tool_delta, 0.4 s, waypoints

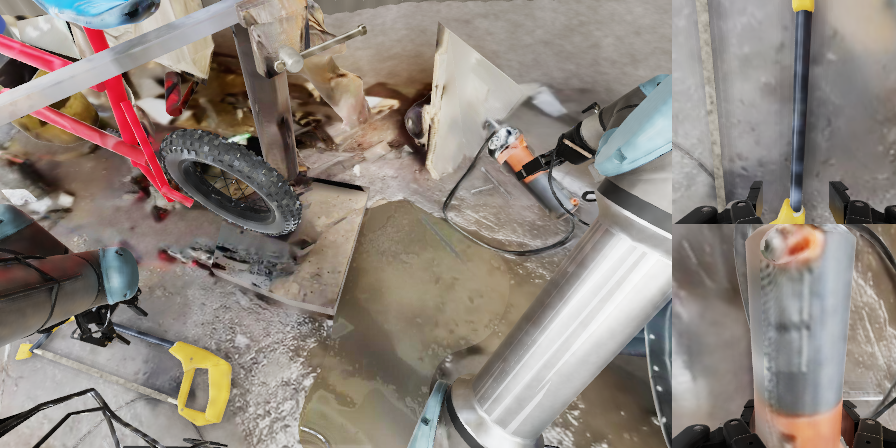R 456 764 575, -32 93 18, -87 -21 -45, 67. L -410 777 211, 27 94 -22, 27 14 95, 56. Camera 850, -1 87 50, 100 1 0

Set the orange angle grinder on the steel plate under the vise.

R535567442518487553460 L500500500500500500501
